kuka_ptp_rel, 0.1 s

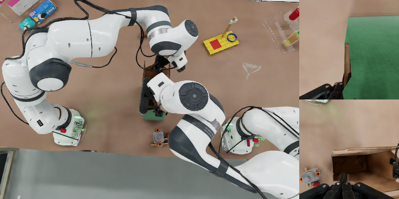R joints 6 -53 62 -122 42 108 -33, 49 -2 386, 21 21 -95, 98 -6 21, 0. L joints -49 25 -22 -88 16 91 18, 267 11 255, -2 35 -94, -100 1 2, 4. Camera -145 23 1114, 26 0 -96, 5 -100 1

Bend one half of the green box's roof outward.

R: PTP_REL {A1 -1.13, A2 0.51, A3 1.61, A4 -0.51, A5 0.21, A6 1.25, A7 -0.64}
L: GRIP(0.3)
